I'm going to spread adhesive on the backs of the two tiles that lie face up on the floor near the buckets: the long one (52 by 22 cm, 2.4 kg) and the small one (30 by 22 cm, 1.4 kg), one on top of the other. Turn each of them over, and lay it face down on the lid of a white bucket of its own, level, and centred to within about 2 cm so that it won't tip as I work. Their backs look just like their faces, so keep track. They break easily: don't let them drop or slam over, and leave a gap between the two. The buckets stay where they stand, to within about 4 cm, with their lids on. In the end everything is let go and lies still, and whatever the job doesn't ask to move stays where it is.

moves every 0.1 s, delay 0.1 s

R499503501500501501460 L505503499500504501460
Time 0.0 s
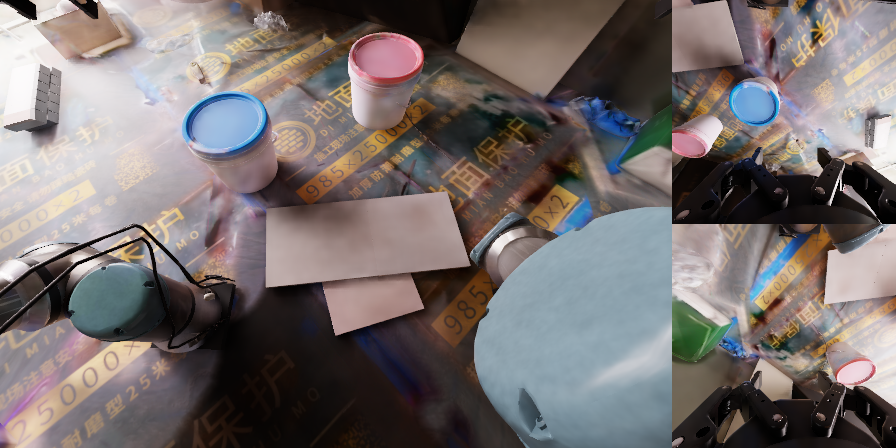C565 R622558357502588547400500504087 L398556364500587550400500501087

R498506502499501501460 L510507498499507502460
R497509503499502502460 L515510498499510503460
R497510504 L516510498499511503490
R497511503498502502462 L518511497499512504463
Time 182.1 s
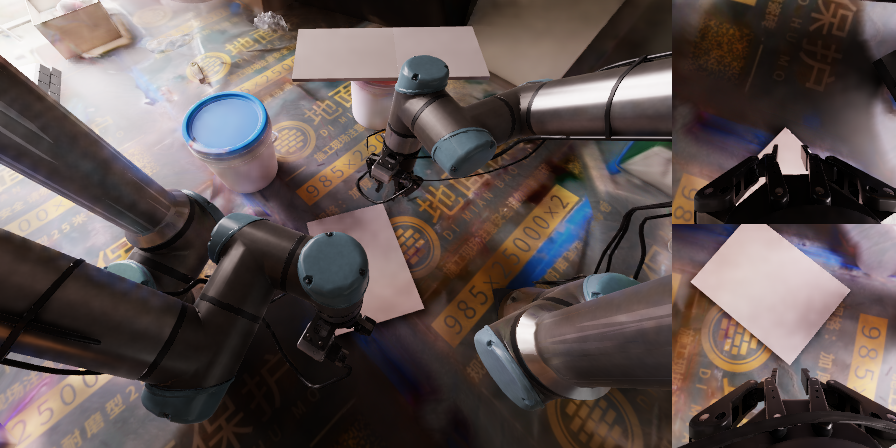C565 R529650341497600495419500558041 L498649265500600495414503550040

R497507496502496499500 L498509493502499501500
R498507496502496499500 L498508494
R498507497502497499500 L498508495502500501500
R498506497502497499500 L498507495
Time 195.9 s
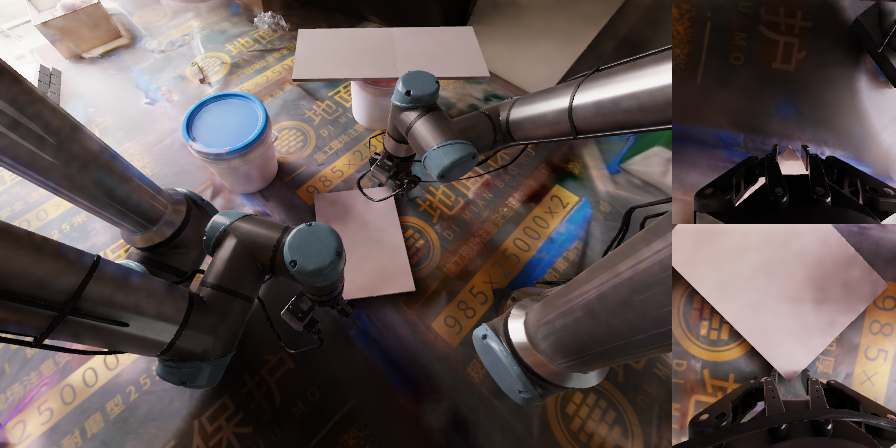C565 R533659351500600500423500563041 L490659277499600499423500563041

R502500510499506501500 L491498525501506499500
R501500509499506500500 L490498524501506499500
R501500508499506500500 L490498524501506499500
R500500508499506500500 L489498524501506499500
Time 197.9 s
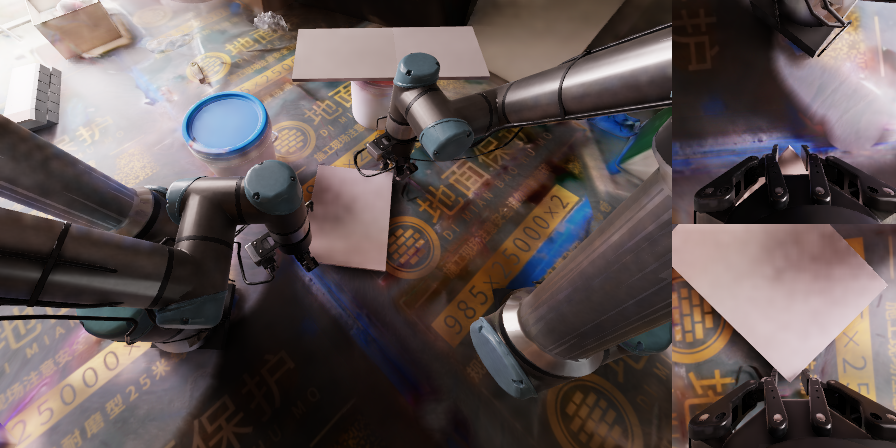C565 R534659362500600500442500582041 L474659302499600499442500581041

R495500503500505501500 L489497521501506499500
R495500502500505501500 L489497520501506499500
R494500502499504500500 L491497518501505499500
R494500502499504500500 L492497517501505499500
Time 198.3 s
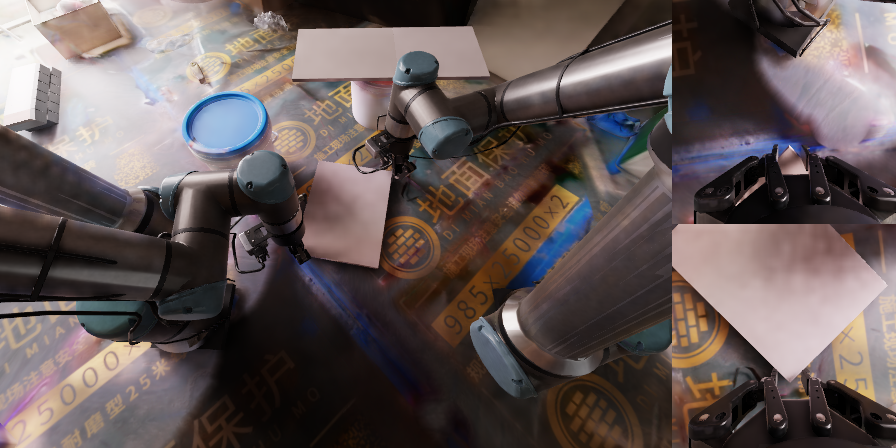C565 R534659364500600500446500584041 L470659306499600499446500584041

R494500501499504500500 L493498515501504499500
R495500500499503500500 L494498514501504499500
R495500500499503501500 L495497512501503499500
R495499500 L496497512501503499500
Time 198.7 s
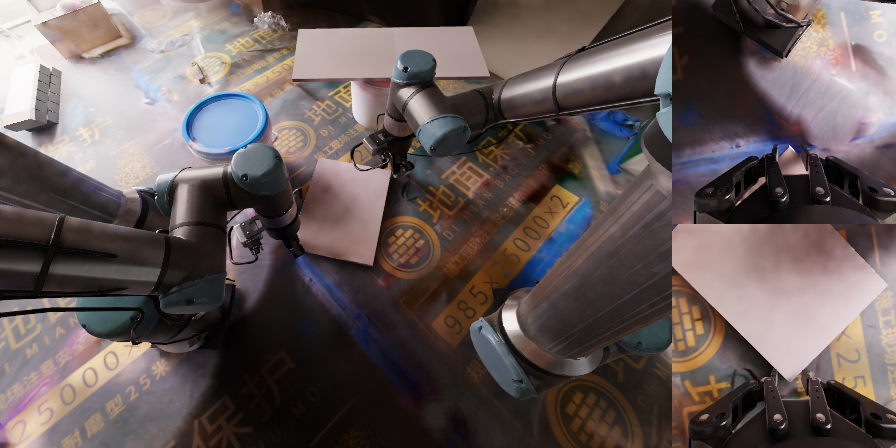C565 R533659365500600500449500586041 L468659310499600499449500586041

R495499499500502501500 L496497511
R495499499 L497497510500502499500
R495499499500502501500 L498497509
R495499499 L499497508500502498500
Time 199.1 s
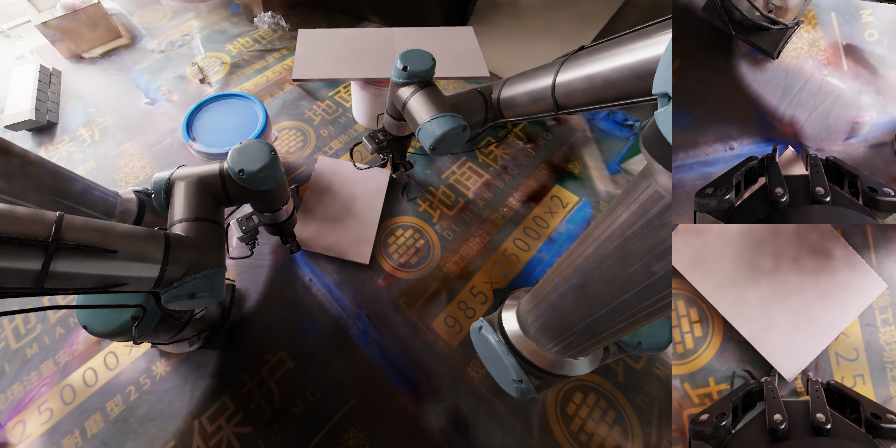C565 R533659365500600500451500587041 L466659312498600499451500587041

R495499499 L500497507
R495500500499501501500 L500497507
R495499500499501501500 L501497507501502498500
R495500499 L502497506
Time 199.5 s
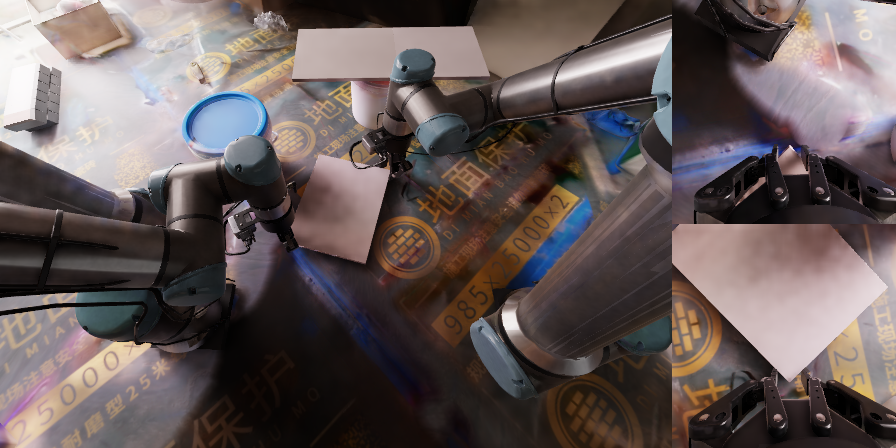C565 R533659365500600500453500588041 L465659313499600499452500588041

R496499499 L502497505
R496499499500501500500 L502497505
R496499499 L502497505
R496499499 L502497505
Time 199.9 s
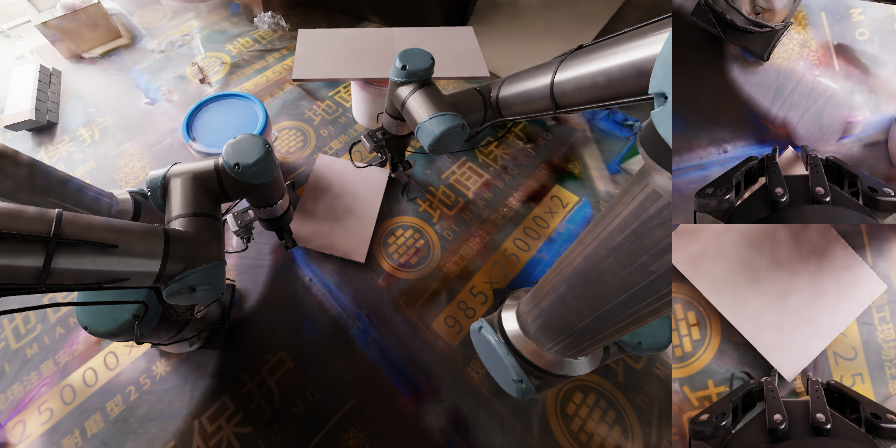C565 R532659365500600500454500589041 L464659314499600499453500588041

R496499499500501500500 L502497505501501499500
R496499499 L502497506
R496499499 L502497506
R496499499 L502497506
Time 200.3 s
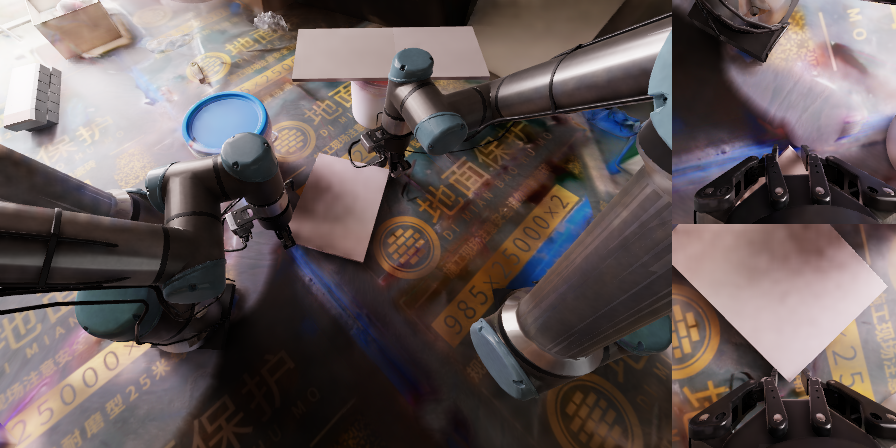C565 R532659365501600500455500589041 L463659315499600499454500589041

R496499499499501501500 L502497506501501499500
R496500499 L502496506
R496500499 L502496505
R496500499 L503496504
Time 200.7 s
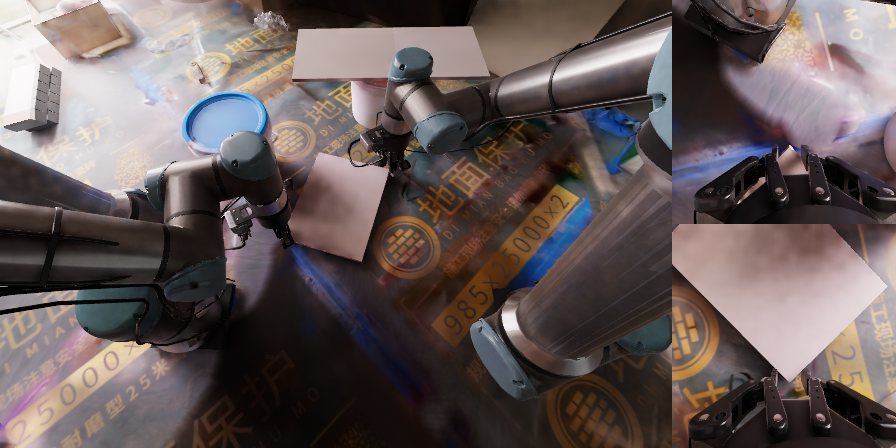C565 R532659366501600500455500589041 L463659315498600499455500589041

R496500499 L504497503
R497499499 L504497503
R497499499 L505497503
R497499498 L505497503
R497499498 L505497502
R497499498 L505497502
R497499499 L505497502
R497499499 L505497502
R497499499 L505497502
R497499498 L505497502
R497499498 L505497502
R497499498 L505497502
R497501498 L505498503
R496503498 L506500503
R496505498 L506501503
R496506497 L507502503
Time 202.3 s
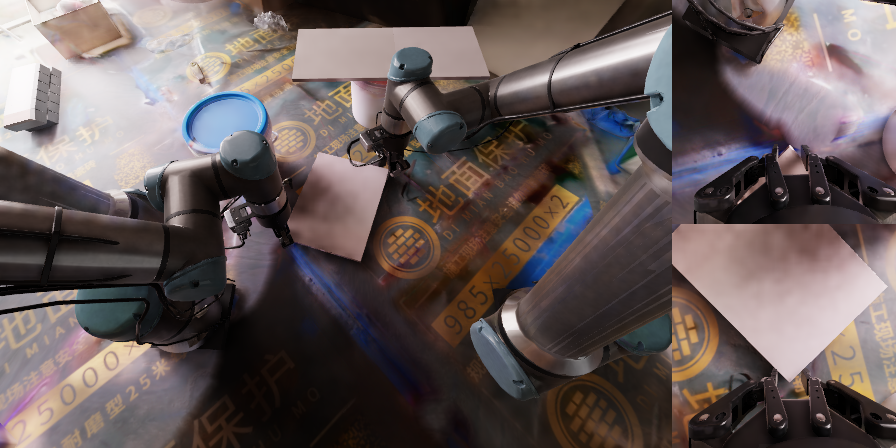C565 R532659366500600500456501590041 L462659316498600499455500589041

R496506497 L507502503
R496506496 L507502503
R496505496 L507501503
R495504496 L507500503
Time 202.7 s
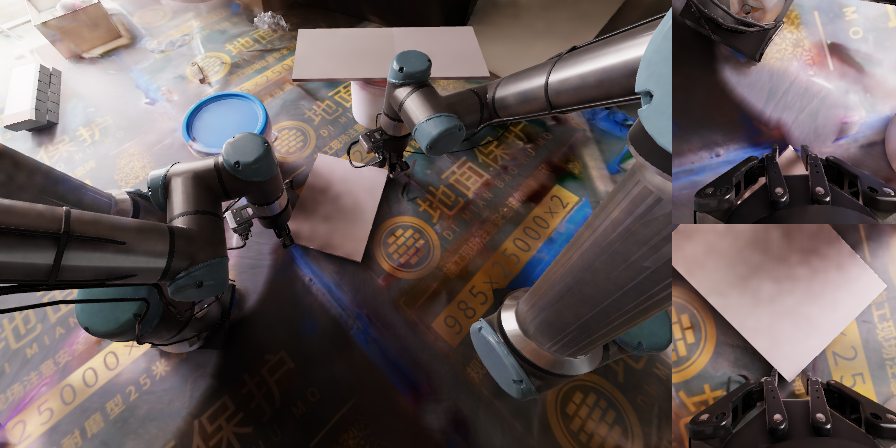C565 R532661366500600500456500590041 L462660316498600499455500589041

R495503496 L507499503
R495503496 L507499503
R496503496 L507499503
R496503497 L506500503
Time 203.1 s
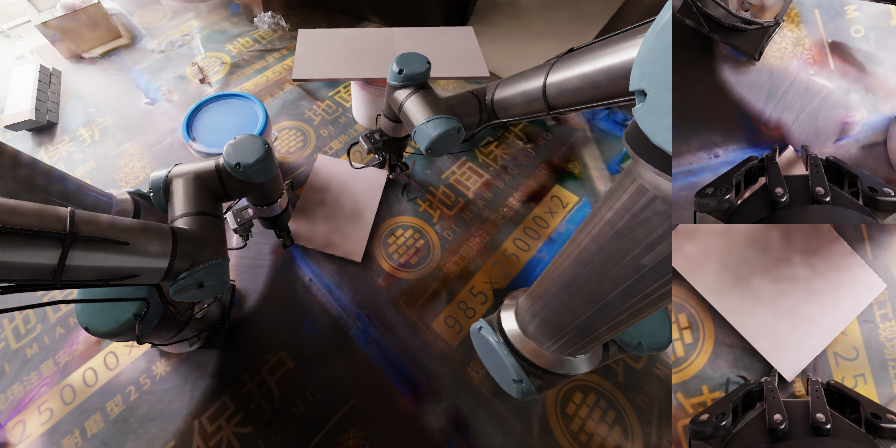C565 R532661366500600500456500590041 L463661316498600499455500589041

R497503497 L505501502
R497504498 L505502502
R497503498 L504501502
R498503498 L504501502
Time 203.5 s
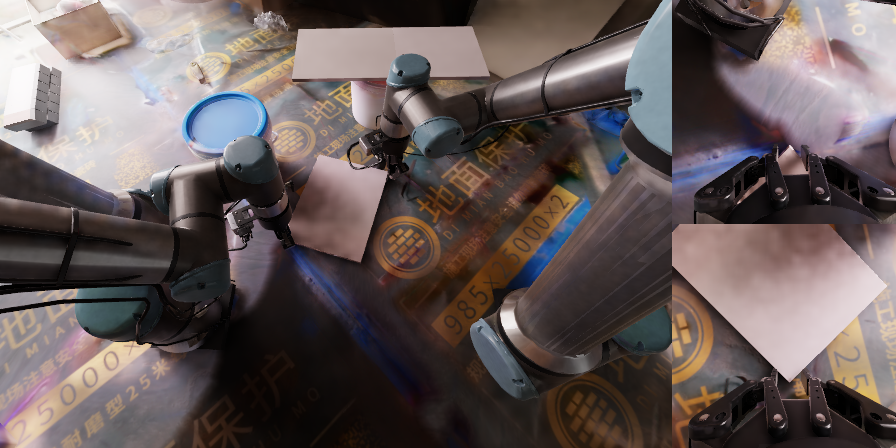C565 R532662366500600500456500590041 L463662316498600499455500589041

R498502498 L503501501
R499502499 L502501501
R499502499 L502501501
L501501501
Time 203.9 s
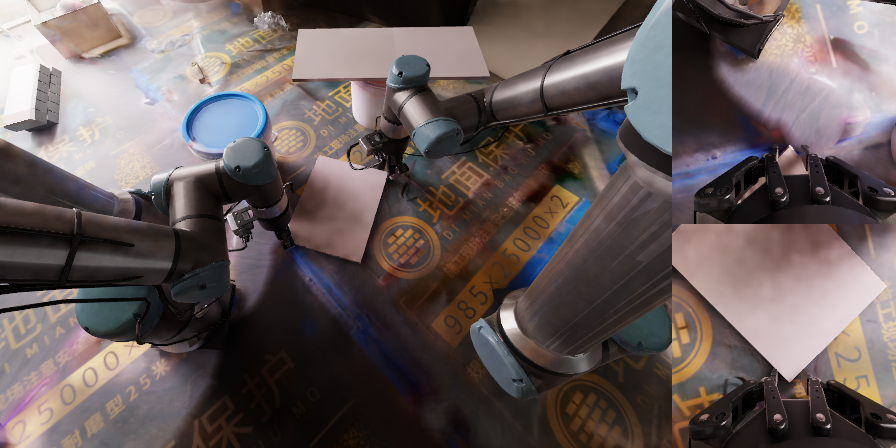C565 R532663366500600500456500590041 L462662316499600500455500589041

R500502500 L501501501
L500501500
hold
L500501500
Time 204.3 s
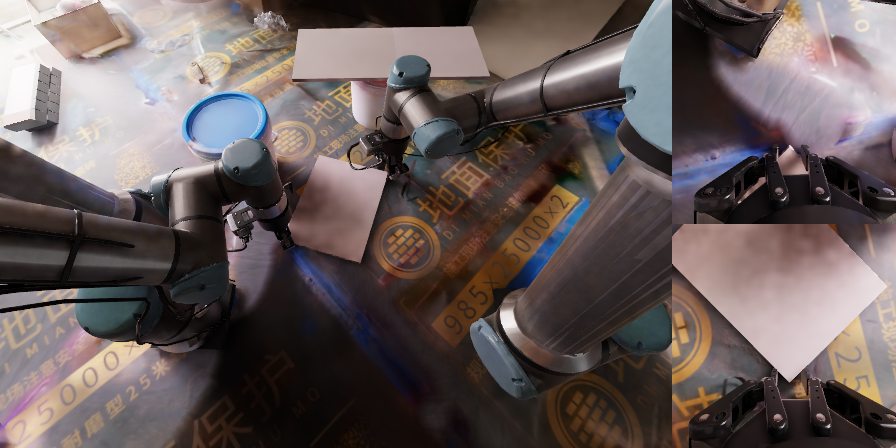C565 R532663366500600500456500590041 L462663316499600500455500589040

R500501500 L500502500
hold
hold
R500501499 L501500500
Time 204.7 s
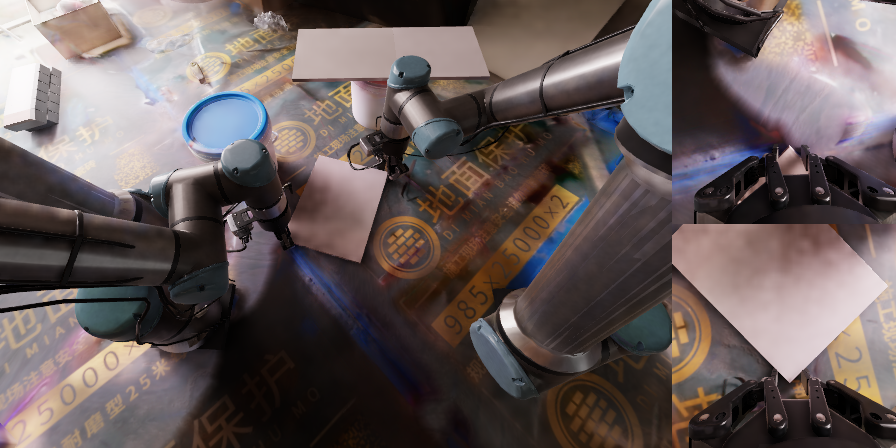C565 R532663366500600499455500590041 L462663316500600500455500589040

R499501499 L502499500
L502499500
R499501498 L503498501
R498501497 L503498501
R498501497 L503498501
R498501497 L503498501
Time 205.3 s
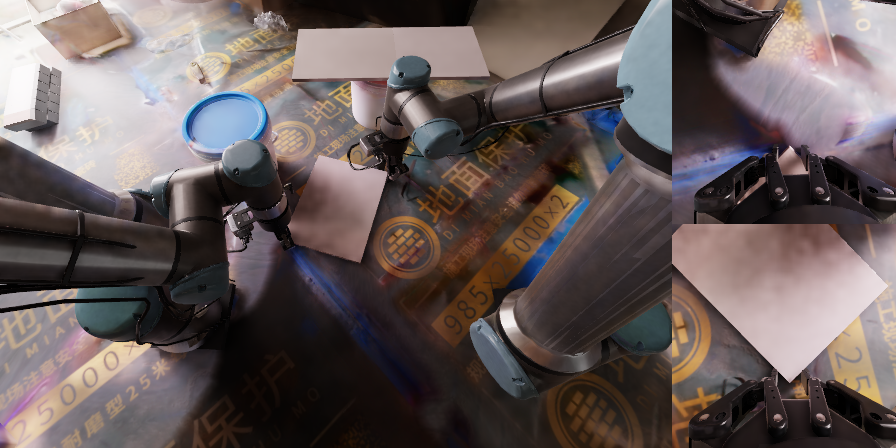C565 R532663366500600500455500590041 L462663316499600500455500589040

R498501497 L503498501
R498501497 L503498501
R498501497 L504498501
R499501497 L504498501
R499501497 L504498501
R499501497 L503498501
R499501497 L503498501
R499501497 L503498501
R499501497 L503498501
R498501497 L503498501
R498501497 L503498501
R498501497 L503498501
R498501497 L504497502
R498501496 L505497502
R497500496 L506496502
R497499496 L506494502
R497493497 L506489503
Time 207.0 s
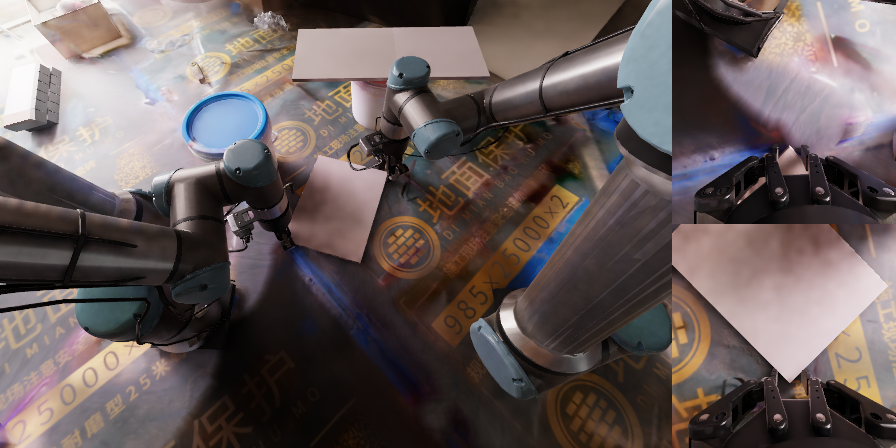C565 R532663366500600500456500590041 L462663316498600500455500589040

R497487497 L506483503
R497482498 L505478505500501498500
R496477500501501501500 L504475506
R495475500 L503473507501502498500
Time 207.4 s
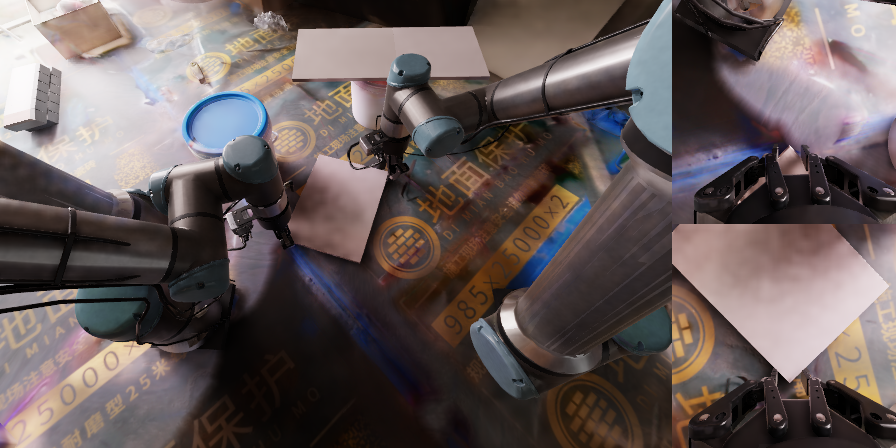C565 R532661366500600499456501590041 L462660316498600499455500589040

R495474500 L503472507
R495475500 L503473507
R495475501500501500500 L502473508501502498500
R495475501 L502474509
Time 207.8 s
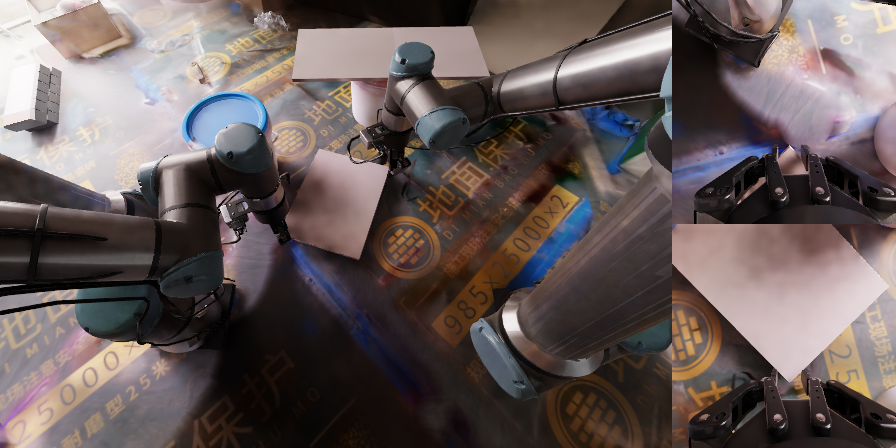C565 R532655366500600500457500590041 L461654317498600499456500590041

R495475501500502500500 L501473510501502498500
R495475501 L501473511501503498500
R495475501500502501500 L500473511501503498500
R495474501500502501500 L500473511501503498500
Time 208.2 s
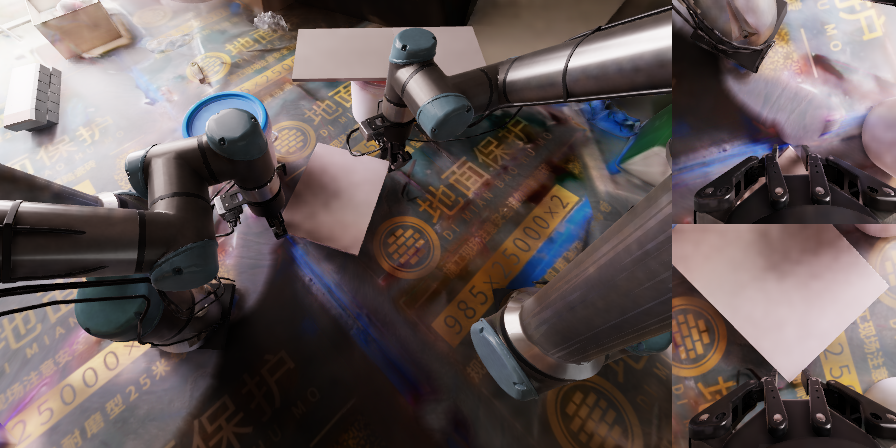C565 R531651366501600499458501591041 L461650319498600499458500591041

R495474501500502501500 L500473511501503499500
R495478501 L501476510
R495478501500502501500 L501476510
R495478501 L500476510501502498500
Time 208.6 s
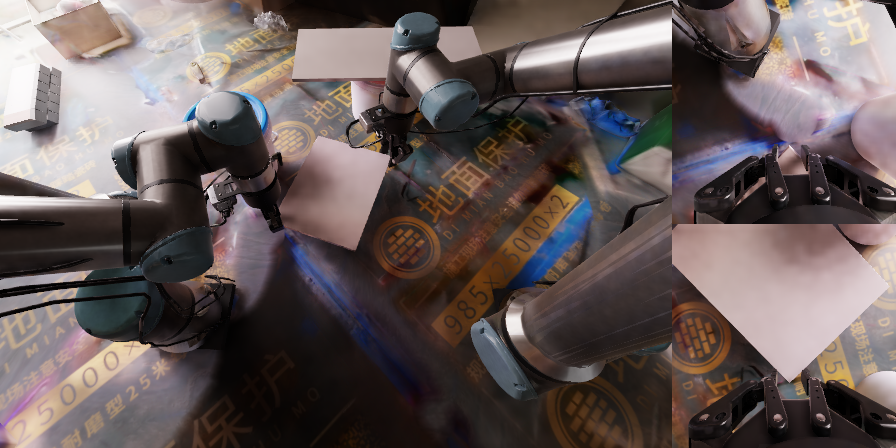C565 R531645367501600499460501591041 L460645320498600499460500592041

R495476500500503501500 L500475510
R495475500 L499474510501502498500
R495474500501503501500 L499473510500503498500
R494474500501503501500 L499473510500503499500
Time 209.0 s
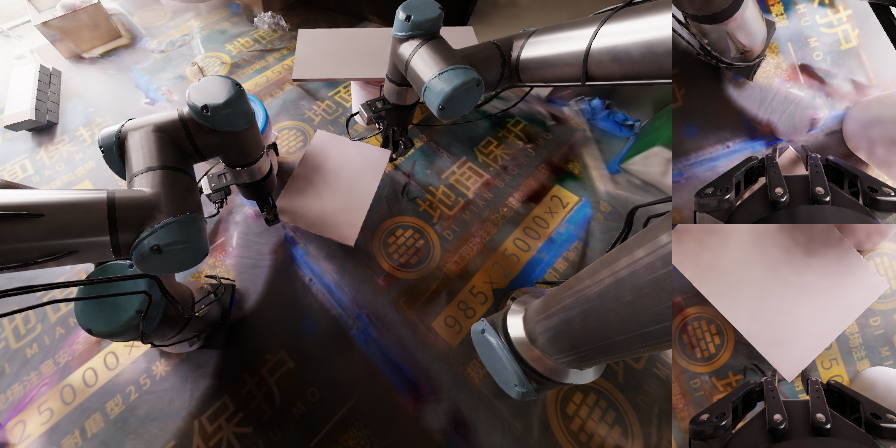C565 R531641367501600499462501592041 L458640322498600500461500592041

R494474500 L499473510500503499500
R495478500 L500477508
R495478500500502501500 L500477508501502498500
R495477499 L499476509501503498500
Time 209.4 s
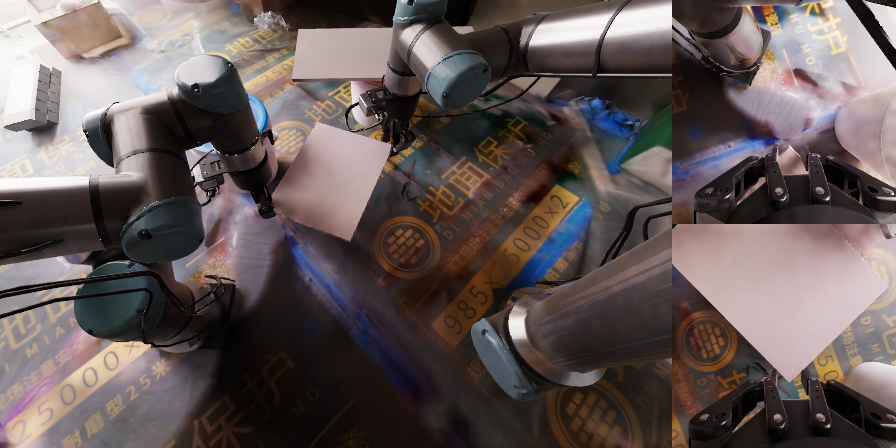C565 R531635367501600500464501593041 L457635324498600499463500593041

R494476499500502501500 L499475509501503498500
R494475499500503501500 L498474510501503498500
R493474499500503501500 L497474510501503499500
R493474499501503501500 L497473510501503499500
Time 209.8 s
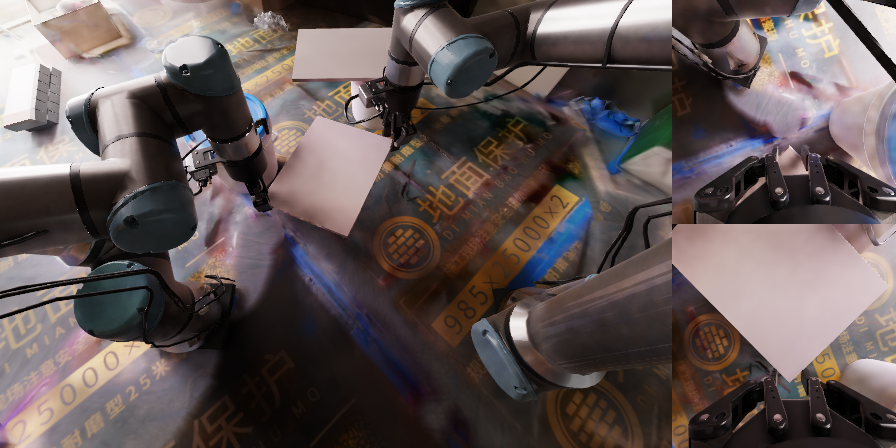C565 R530630367501600499466501594041 L456629326498600499466500594041

R493474499501503501500 L497473510501503499500
R494478499 L498477508501503498500
R493478498501502501500 L497478509501503498500
R493478498500503501500 L497478509501503498500
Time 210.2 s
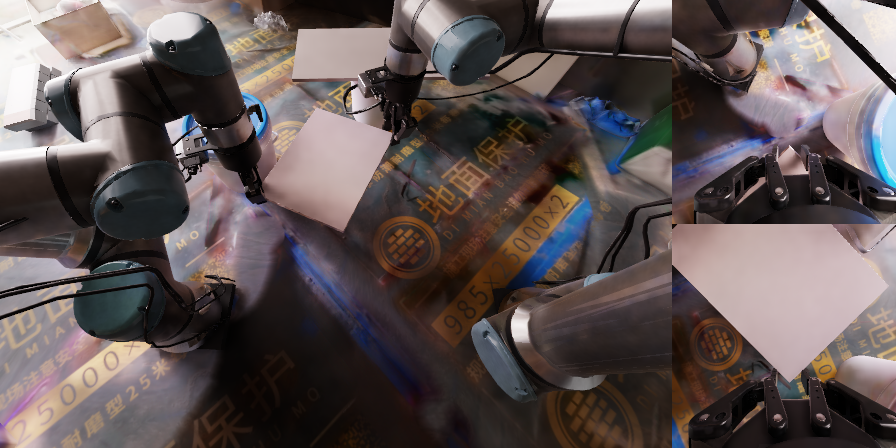C565 R530625367501600499468501595041 L454624328498600499468500595041

R492477498500503501500 L495477510501504498500
R492477498500504501500 L494476511501504499500
R491476498500504501500 L494476511500504499500
R491476498501504501500 L493476511500504499500
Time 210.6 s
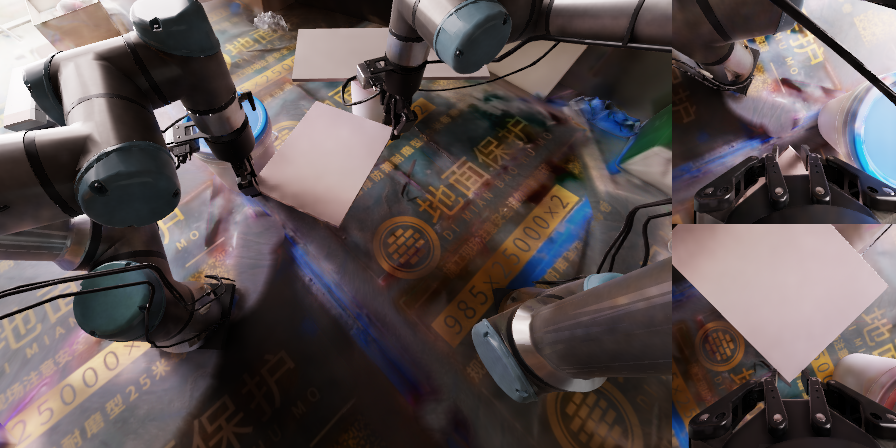C565 R529621367501600499471501596041 L453620329499600500470500596041

R491476498501504501500 L493476511500504499500
R491480498501503501500 L495480509501503498500
R491481498501503501500 L494481510501504498500
R489482498500503501500 L493482511501504498500
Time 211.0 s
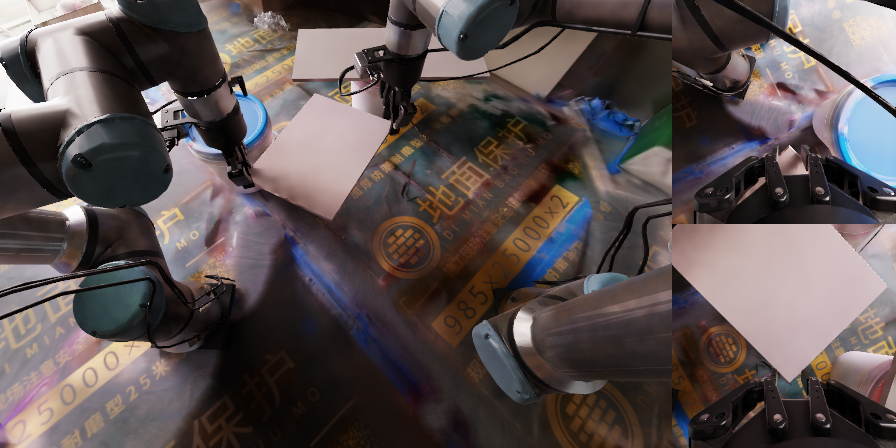C565 R528616367501600499474501597041 L450615332498600499473500596041

R488482498500504501500 L491482513501505498500
R487482498500504501500 L489482514501505499500
R486482498500505501500 L488482514501505499500
R486482498501505501500 L488482515501505499500
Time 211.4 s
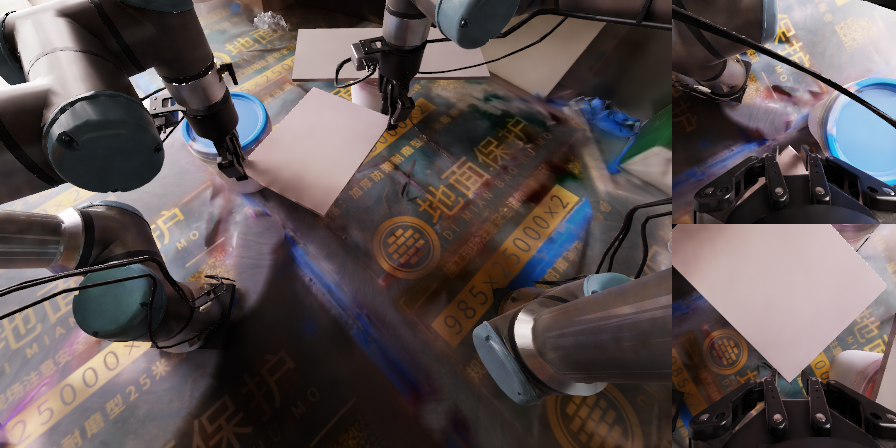C565 R526612367501600499478501597041 L447612335499600500477500597041

R486482498501505501500 L488482515500505499500
R488485498501504501500 L491485512500504499500
R487487498500504501500 L490487513500504499500
R486488498500504501500 L489488513500505498500
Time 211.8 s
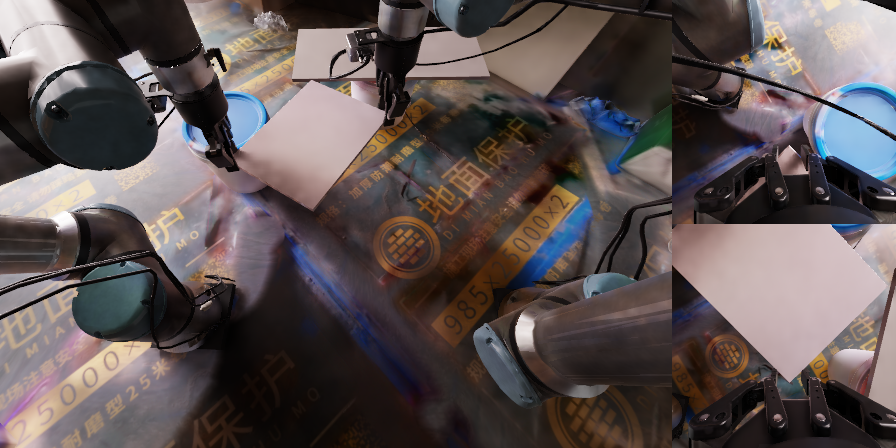C565 R524610367501600499482501598041 L444609337498600499481500598041

R484489498500504501500 L487489514501505498500
R483490498500505501500 L486490515501506498500
R482490498500505501500 L485490515501506499500
R482490498501505501500 L484490516501506499500
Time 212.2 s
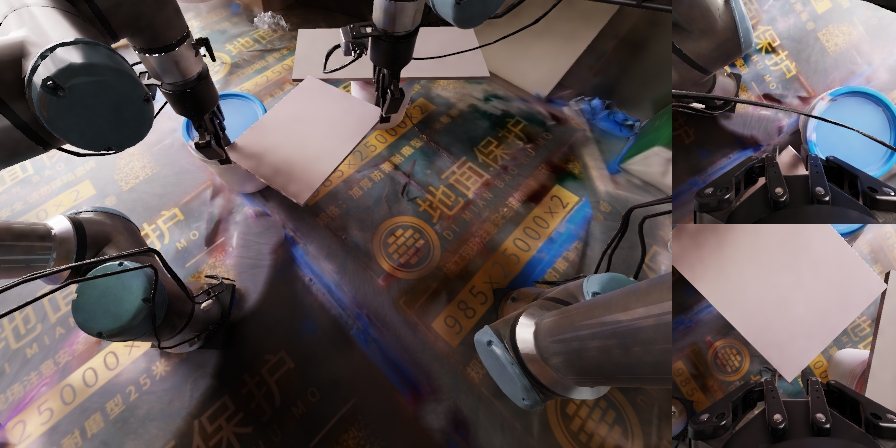C565 R521607367501600499486501599041 L440607341499600500485500599041

R482490498501505501500 L484490516500506499500
R484492498501504501500 L488491513500504499500
R484493498501504501500 L488493513500504499500
R483494498500504501500 L487494513500504499500
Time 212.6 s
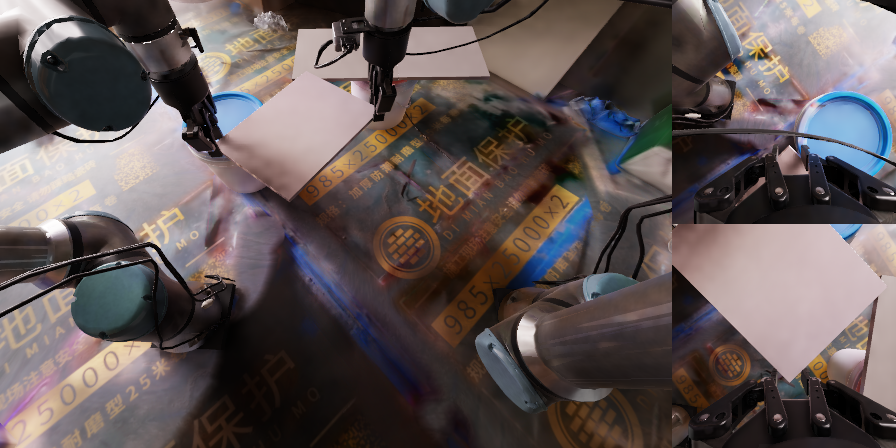C565 R518606366501600500490501599041 L436605344498600499490500599041

R482495498500505501500 L486495514501505499500
R481495498500505501500 L485495516501505498500
R480496499500505501500 L484496516501506498500
R480496499501505501500 L484496517501506498500
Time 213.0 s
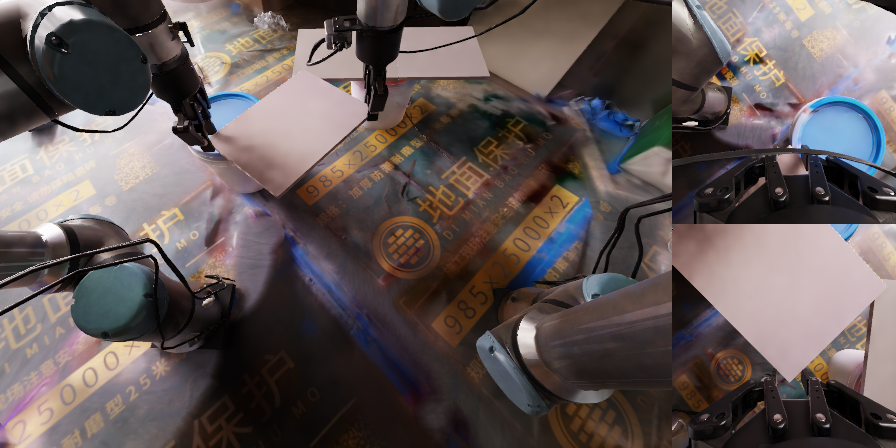C565 R515605366501600499493501600041 L432605347498600499493501600041

R480496499501505501500 L484496517501506499500
R483496499501504501500 L488496514501505499500
R482496499501504501500 L488496514501505499500
R482496499501504501500 L487497515501505499500
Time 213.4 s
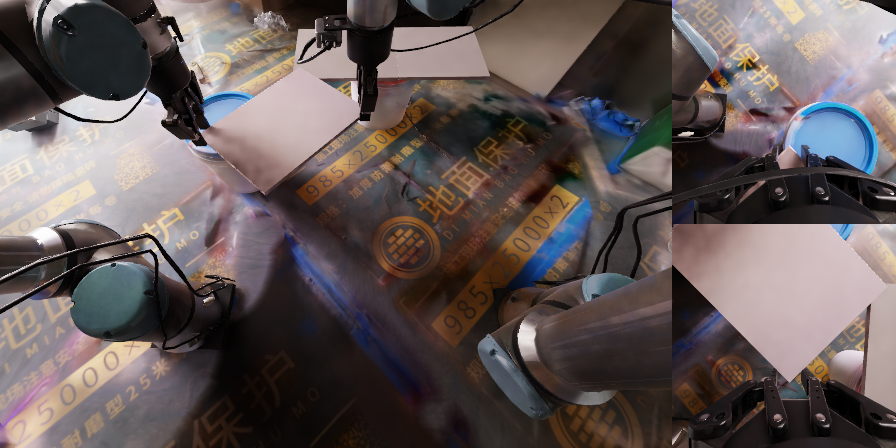C565 R511605366501600499498501600041 L427605351498600499498501600041

R481497499500505501500 L486497516501505498500
R480497499500505501500 L485498516501505498500
R479497499500505501500 L484498517501505498500
R479498498500505501500 L484498516500505499500
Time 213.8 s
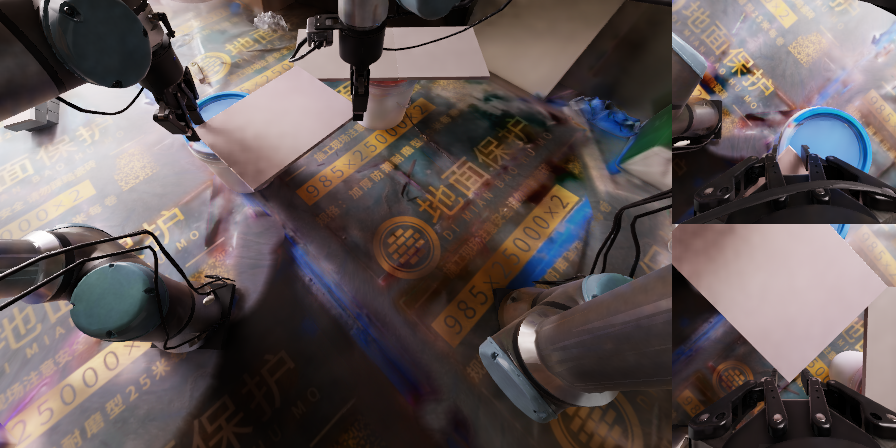C565 R508605366501600499502501600041 L424605354499600500502500600041

R478498498501505501500 L484498517500506499500
R482498499501504501500 L487498514500505499500
R481498499501505501500 L487498514501505499500
R481497499501505501500 L487498515501505499500
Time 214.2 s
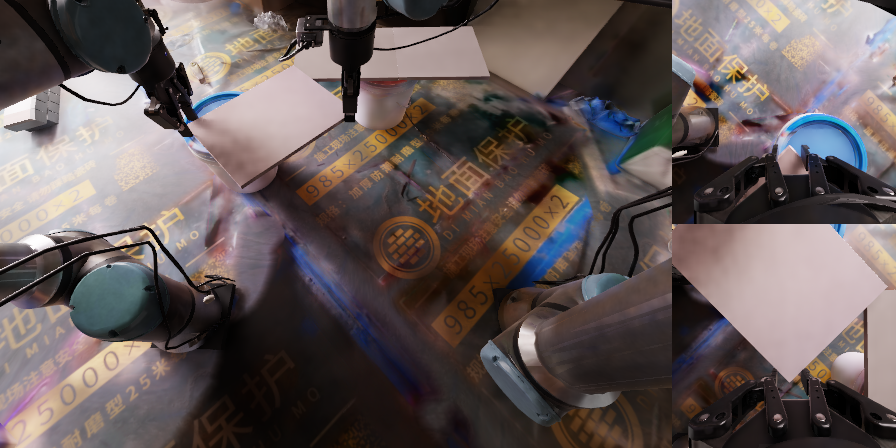C565 R504606366501600499506501600041 L419605357499600499506501600041

R479497499501505501500 L486498516501505499500
R478497499501505501500 L485499516501506499500
R478497499501505501500 L485499517501506499500
R478498498501505501500 L484499517501506498500
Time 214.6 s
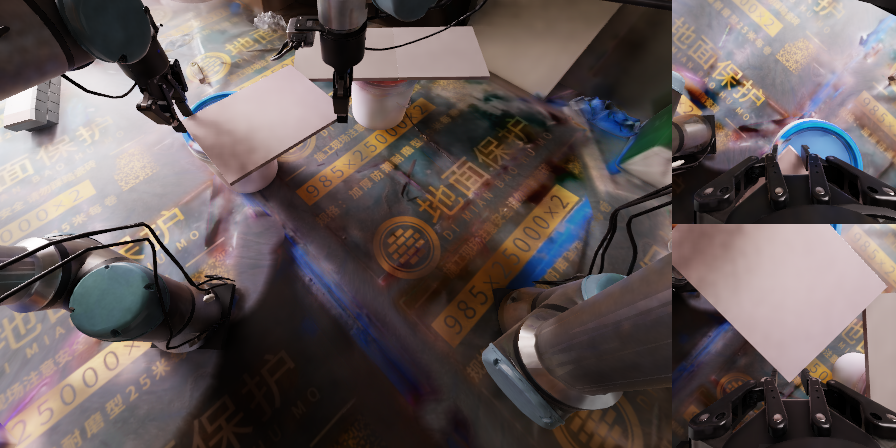C565 R500606366501600499510501599041 L415605361498600499510501600041

R477498498501506501500 L484499517501506498500
R481497499501505501500 L488498514501505498500
R480497499501505501500 L488499514500505499500
R480497499501505501500 L488499514500505499500
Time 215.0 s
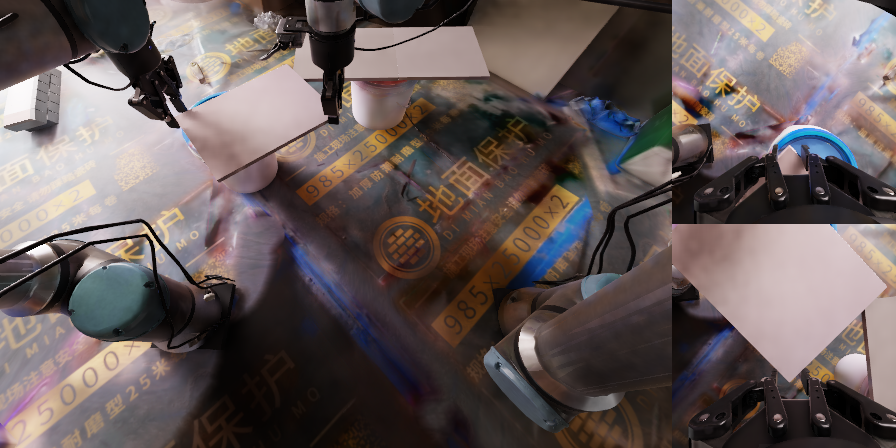C565 R496606365501600499515501599041 L411606364499600500515500599041

R479498499501505501500 L487499515500505499500
R477498499501505501500 L485499516500506499500
R476497499501505501500 L484499516501506499500
R476497499501505501500 L484499517501506499500
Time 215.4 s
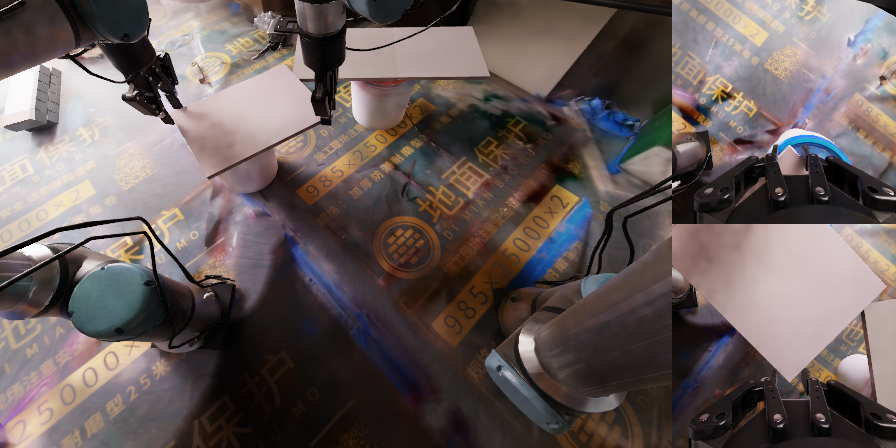C565 R492607365501600499520501598041 L407606368499600499519501598041

R475497499501505501500 L484499517501506499500
R479497499501504501500 L488499514501505499500
R479498499501504501500 L487499514501505499500
R478498499501505501500 L487500514500505499500
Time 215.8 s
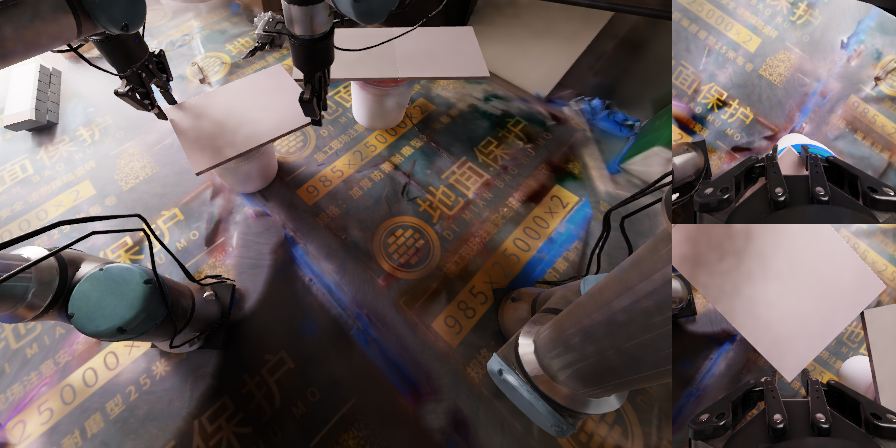C565 R488607365501600499524500597041 L403607371499600500523501597041

R477498499501505502500 L486500515500505499500
R476499499501505501500 L485501515500505499500
R475499499501505502500 L485501515500505499500
R476499499501505501500 L485501515501505499500
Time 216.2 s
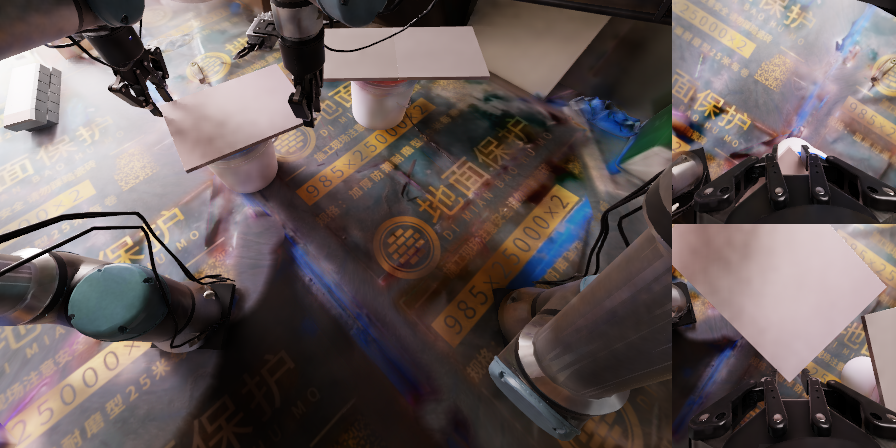C565 R484608365501600499528500596041 L399607374498600499527501596041

R477498499501505501500 L486501514501505499500
R479498499500504501500 L489500512501505499500
R481499499500503501500 L490501511501504499500
R483500500501503502500 L492503510500504499500
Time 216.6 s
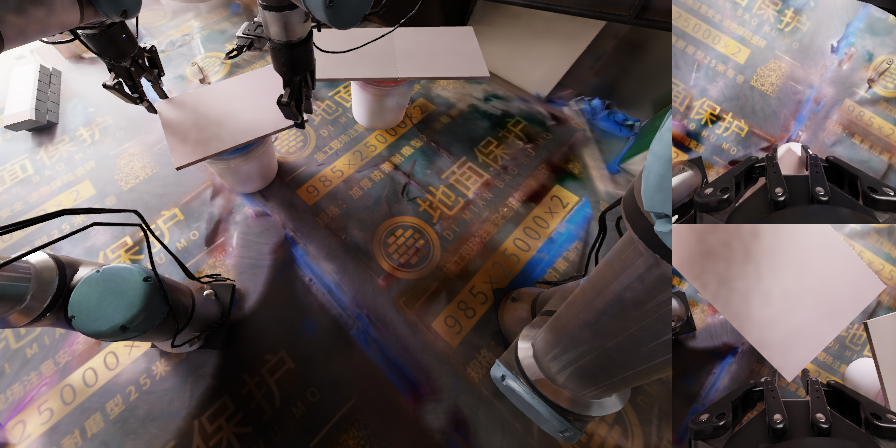C565 R479608364501600499532500595041 L395608378499600500531501595041

R484501500501503502500 L493504509500503499500
R485502500501502502500 L494504508500503499500
R486502500 L495504507
R487501501501502501500 L496504506
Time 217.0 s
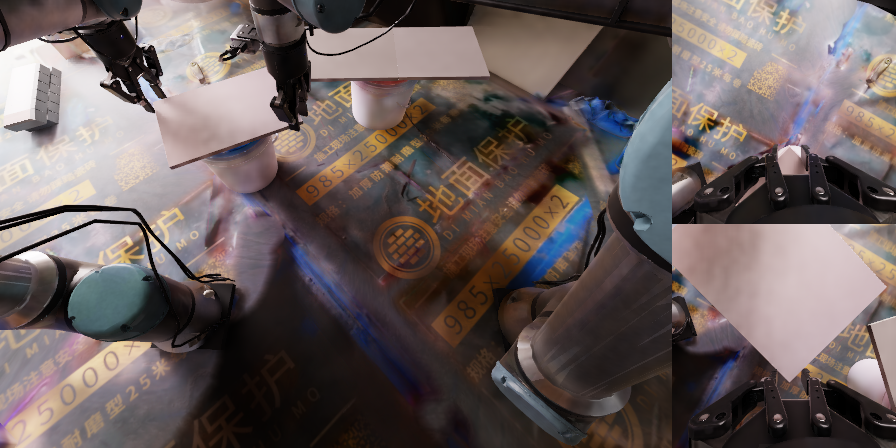C565 R476610364501600499534501594041 L392609380498600500534501594041

R488501501 L497503506500502499500
R489500501 L497503506
R490499501 L498502505
R490499501501501501500 L498502505501502498500
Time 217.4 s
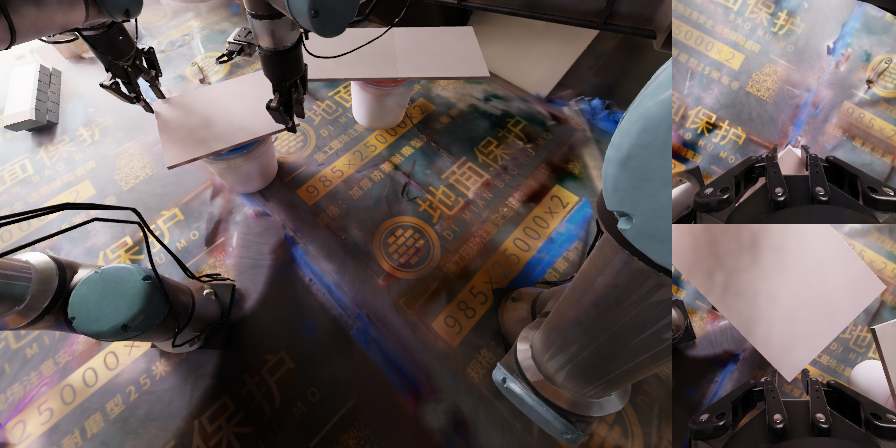C565 R474611364501600499535501594041 L391611381498600499535501594041

R491499501 L499502504
R492498501 L500501504
R493499501 L501501503
R493499501 L501502502
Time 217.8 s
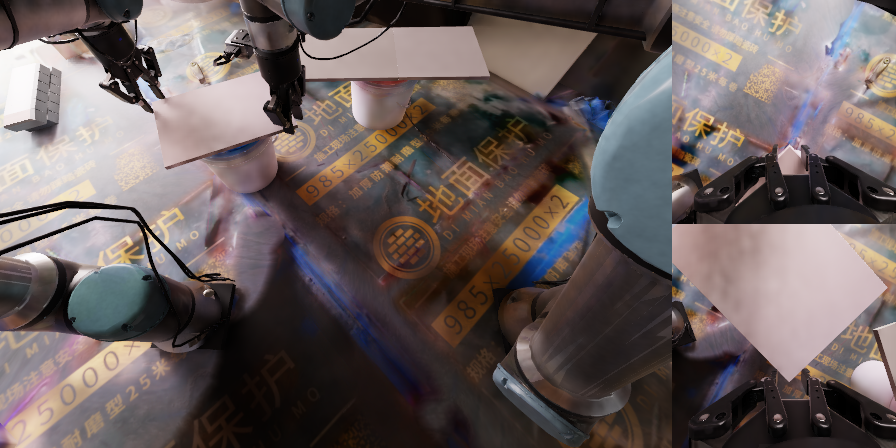C565 R473612364501600499536501593041 L390611382499600500536500593041

R494499501 L502503501
R494499501501501502500 L502503501
R495499501 L502503500
R495500501 L502503500
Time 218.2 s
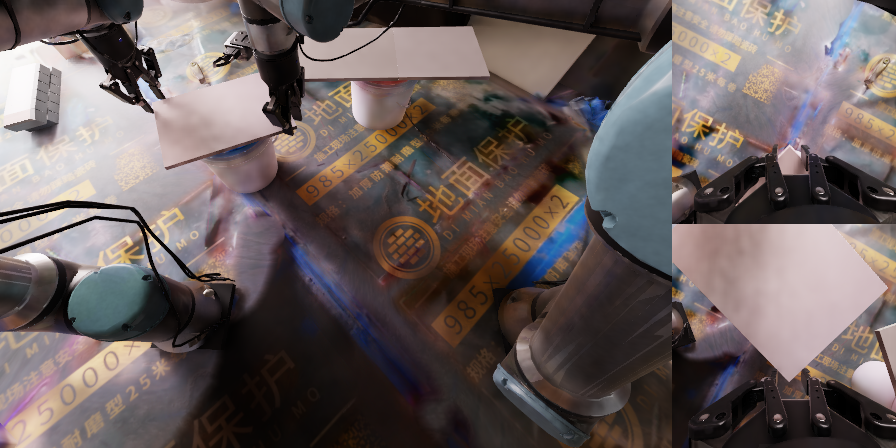C565 R473612364501600499536501593041 L390612382499600500536500593041

R495501501 L502504500
R495501501 L502504500
R495501501 L502504500
R495501501 L503504500
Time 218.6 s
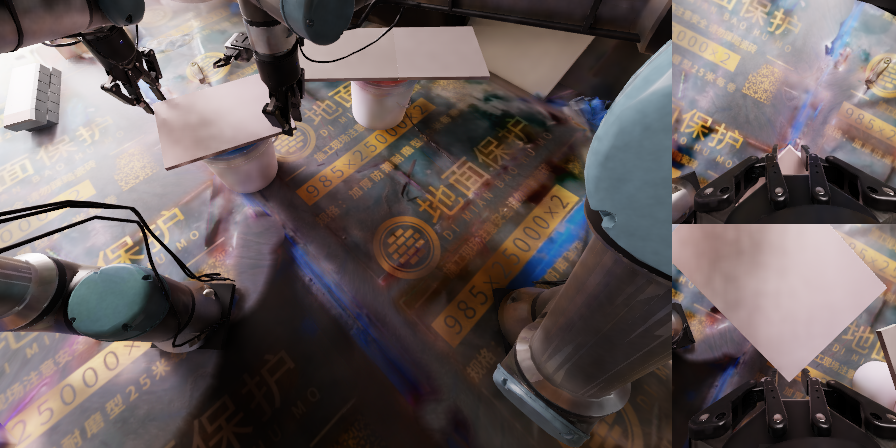C565 R472613364501600499537501593041 L389613382499600500536500593041

R495500501 L503503500
R495499501 L503502500
R495499501 L503501500
R495498501 L503500500
